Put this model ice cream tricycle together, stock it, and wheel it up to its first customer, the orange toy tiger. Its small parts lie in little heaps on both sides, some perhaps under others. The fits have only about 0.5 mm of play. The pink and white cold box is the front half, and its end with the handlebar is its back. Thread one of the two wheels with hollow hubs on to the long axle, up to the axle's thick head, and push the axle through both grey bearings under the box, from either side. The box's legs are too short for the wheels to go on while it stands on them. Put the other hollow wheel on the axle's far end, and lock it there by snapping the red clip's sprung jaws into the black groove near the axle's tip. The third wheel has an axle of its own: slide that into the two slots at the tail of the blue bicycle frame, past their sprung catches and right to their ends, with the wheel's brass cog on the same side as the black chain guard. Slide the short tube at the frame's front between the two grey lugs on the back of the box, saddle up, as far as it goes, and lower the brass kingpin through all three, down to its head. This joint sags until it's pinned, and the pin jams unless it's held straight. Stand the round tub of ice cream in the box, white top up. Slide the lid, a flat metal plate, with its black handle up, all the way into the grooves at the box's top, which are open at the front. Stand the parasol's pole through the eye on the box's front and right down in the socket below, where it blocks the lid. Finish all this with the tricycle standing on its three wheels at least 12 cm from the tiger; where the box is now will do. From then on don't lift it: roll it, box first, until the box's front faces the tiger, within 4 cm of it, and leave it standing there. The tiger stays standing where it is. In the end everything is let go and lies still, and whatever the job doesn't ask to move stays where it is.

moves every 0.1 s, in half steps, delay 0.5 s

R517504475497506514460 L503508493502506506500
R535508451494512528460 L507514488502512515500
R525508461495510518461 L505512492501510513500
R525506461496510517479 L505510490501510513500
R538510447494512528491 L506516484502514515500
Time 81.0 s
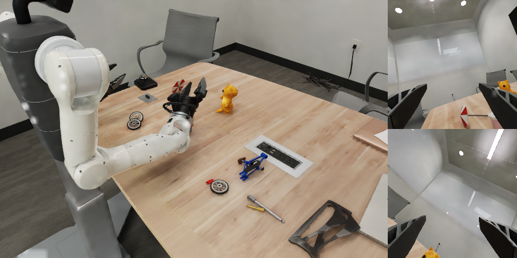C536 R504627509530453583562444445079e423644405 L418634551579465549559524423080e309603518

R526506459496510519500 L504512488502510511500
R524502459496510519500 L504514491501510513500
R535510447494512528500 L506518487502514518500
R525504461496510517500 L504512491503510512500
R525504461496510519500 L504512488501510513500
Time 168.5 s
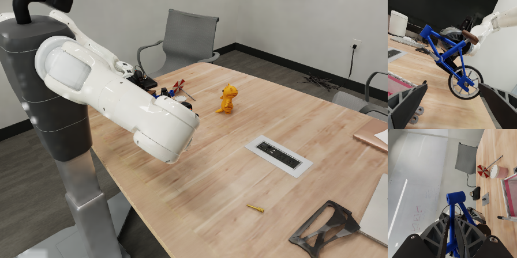C536 R469633492477501597509600502007e487583367 L454648497556513418426463444079e359588552

R479544478484492508494 L516500495512476526500
R479548485484490505494 L516500495512478526500
R475552502489488502494 L517498494512478526500
R470558509491488501494 L516500492512478526500
R471560518494486499494 L516500492511480524500
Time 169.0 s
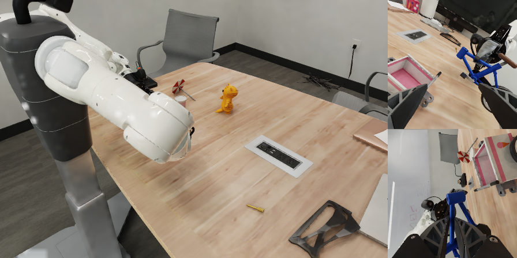C536 R463642481470513595496599485007e485580363 L459651497566537435452454425079e353581552

R472560523495486496494 L516500492511480524500
R485538517495492496494 L510498494507488515500
R483538518496492498494 L510498494507488515500
R476552525495488496494 L513506501510480522500
R480540517496490498494 L513498491507490515500e535504499
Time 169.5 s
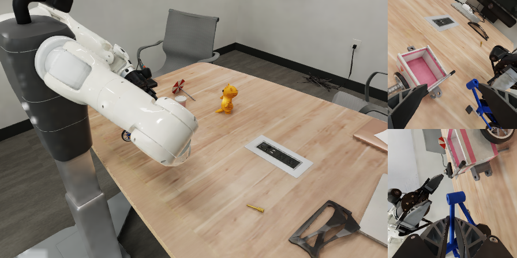C536 R456655480460521589495597475007e487585367 L463652498566561456483455412079e355578553

R498516504e495516503 L515502498508488516500e541504497
R504504500e494508494 L517508504511478524500
R504500502 L524504504512478526500
L527504509513476525500
L530506514513476525500
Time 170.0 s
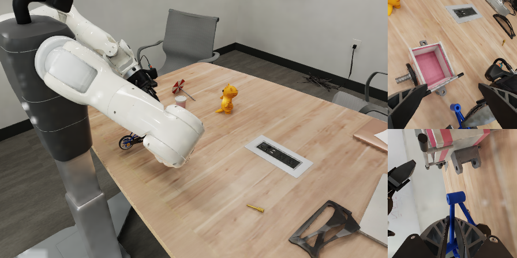C536 R450667485452526584500596471007e490594376 L466653498559575472505461408079e366576553

L529506512512476526500
L530506517511476521500
L527506513509482518500
L520506513508486516500
L514502507505492508500
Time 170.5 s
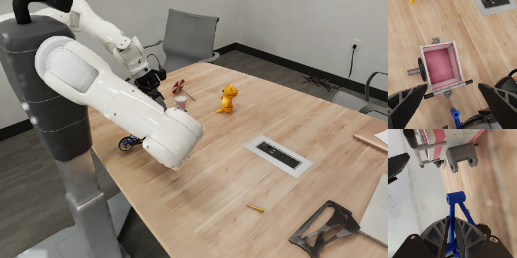C536 R449668486451526583501595470007e490596376 L470655499544589491531475408079e382575550

L510502505504492507500e517514489
L508504505503492508500e520518487
L510506501501492509500
L509504504504492510500
L511504502504492510500
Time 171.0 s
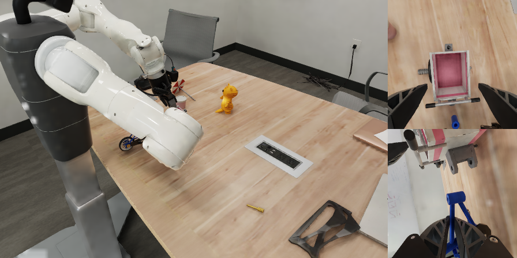C536 R450668486451526583501595470007e490596376 L475657503527596505549490413079e398573543

L509504504503492508500
L507502503502496503500
hold
hold
hold
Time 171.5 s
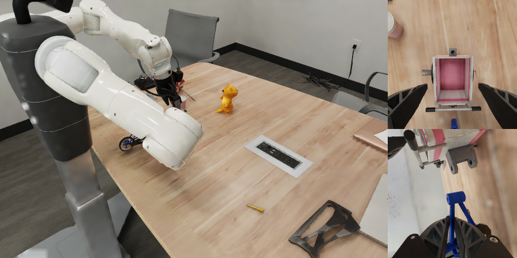C536 R450668486451526583501595470007e490596376 L477658504519598510556497417079e403575540

hold
L503518501499502503500
L507532503
L502526503
L499522503
L503522501
L500524500
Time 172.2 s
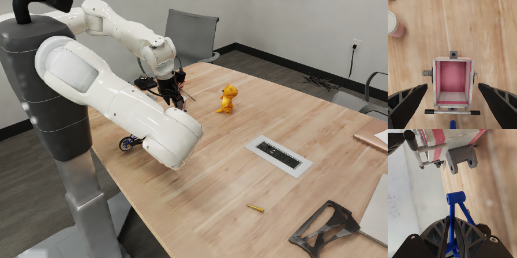C536 R450668486451526583501595470007e490596376 L479658505516598511557500418079e406575538

L500516500
L501514502
L501512502
L500512500
L500512500e497516499
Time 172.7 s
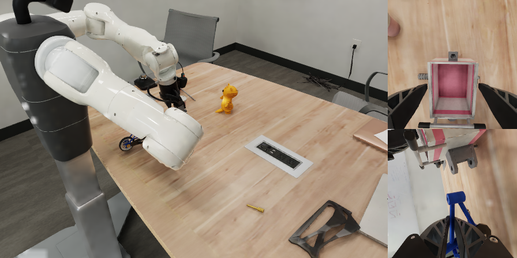C536 R450668486451526583501595470007e490596376 L480664505516598511557500418079e407578537

L500514500e497516499
L500510500
L501504502
L500502500500502500460
L500502500500502500460
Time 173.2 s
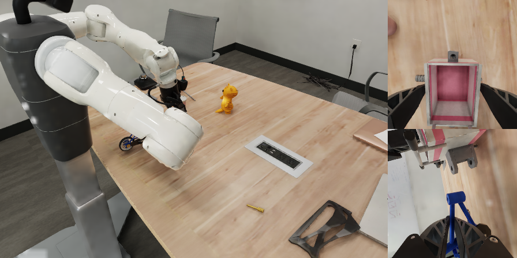C536 R450668486451526583501595470007e490596376 L480667506516598511557500418079e407580537

L500502500500500500460
L500502500500500500460
L498502501500500500460
hold
hold
